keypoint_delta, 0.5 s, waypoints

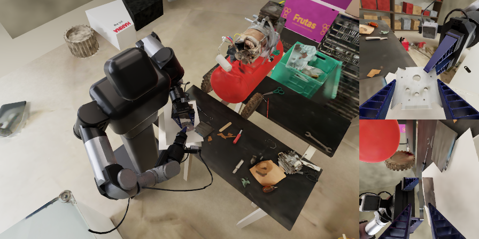R 40 1065 615, 39 26 88, -11 97 -24, 29. L 49 1069 645, 31 19 -93, -92 -18 -35, 71. Camera 1151, 0 84 54, 100 -1 0

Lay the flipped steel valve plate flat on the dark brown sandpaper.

R474482441500496501499505498 L498501511514507505486500495
